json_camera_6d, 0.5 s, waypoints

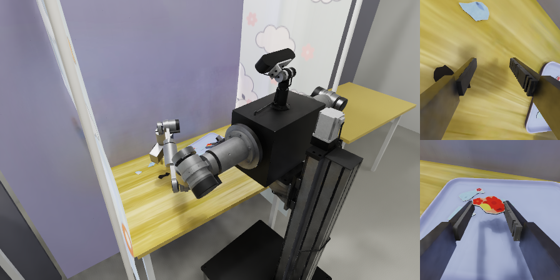R -3 35 1524, -71 10 69, 59 -45 67, 38. L -253 106 1391, -9 54 84, 43 -74 52, 43. Camera 940, 0 -83 -56
{"right": {"position": [-0.003, 0.035, 1.524], "rotation": [-0.374, -0.890, -0.263, 0.591, -0.447, 0.672], "gripper": 0.038}, "left": {"position": [-0.253, 0.106, 1.391], "rotation": [-0.900, -0.404, 0.165, 0.427, -0.742, 0.517], "gripper": 0.043}}

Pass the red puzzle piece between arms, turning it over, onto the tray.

{"right": {"position": [-0.003, 0.035, 1.524], "rotation": [-0.374, -0.890, -0.263, 0.591, -0.447, 0.672], "gripper": 0.027}, "left": {"position": [-0.257, 0.173, 1.355], "rotation": [-0.988, -0.091, -0.125, -0.052, -0.567, 0.822], "gripper": 0.042}}
